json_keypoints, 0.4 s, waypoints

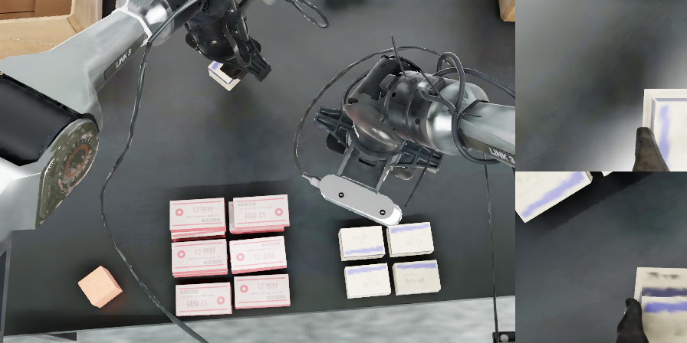R 262 -119 84, 12 -7 -99, 46 89 -1, 51. L 405 52 68, 8 -8 -99, -69 -73 1, 36. Camera -3 -1 853, 31 3 -95, -3 -100 -4
{"right": {"points": [247.9, -110.5, 202.7, 245.7, -150.9, 84.2, 278.4, -87.5, 83.5]}, "left": {"points": [395.2, 61.6, 187.1, 385.3, 31.4, 68.1, 423.7, 72.0, 67.7]}}

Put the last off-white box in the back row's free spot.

{"right": {"points": [197.2, -162.7, 194.7, 217.3, -195.0, 76.5, 215.6, -130.4, 76.1]}, "left": {"points": [321.7, -0.3, 189.2, 305.9, -25.4, 70.4, 351.0, -7.7, 70.5]}}
